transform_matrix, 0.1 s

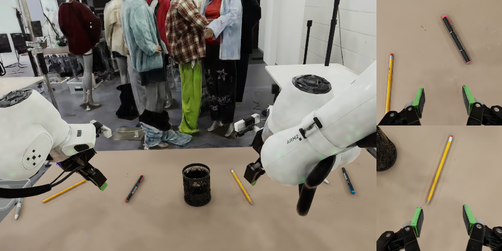R 489 -205 96, 41 14 -90, 58 -80 14, 60. L 484 267 90, 40 -14 -91, -55 -82 -11, 59. Camera -140 -56 555, 90 6 -43, 4 -100 -6
right matrix: 0.700 0.583 0.412 0.489 0.584 -0.800 0.138 -0.205 0.410 0.144 -0.901 0.096; gripper: 0.060
left matrix: 0.730 -0.555 0.399 0.484 -0.548 -0.824 -0.143 0.267 0.408 -0.114 -0.906 0.090; gripper: 0.059

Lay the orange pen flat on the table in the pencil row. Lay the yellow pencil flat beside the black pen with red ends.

right matrix: 0.766 0.535 0.356 0.512 0.541 -0.836 0.091 -0.192 0.346 0.123 -0.930 0.086; gripper: 0.036
left matrix: 0.740 -0.575 0.349 0.502 -0.567 -0.812 -0.136 0.293 0.362 -0.097 -0.927 0.083; gripper: 0.036
